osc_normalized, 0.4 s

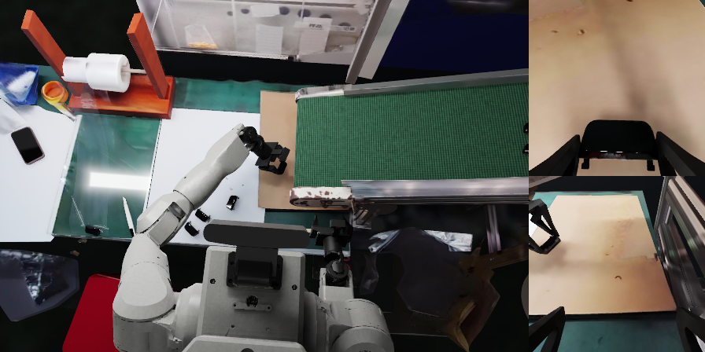R 355 -229 145, 92 4 -39, 3 -100 -4, 89. L 574 -53 45, -21 -63 -75, -95 32 0, 58. Camera 16 -10 1423, 35 1 -94, 8 -100 2

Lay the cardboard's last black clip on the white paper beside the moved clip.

[0.000, 0.000, 0.000, 0.000, 0.000, 0.000, -0.98, 0.009, -0.003, 0.018, 0.000, 0.000, 0.000, -0.15]
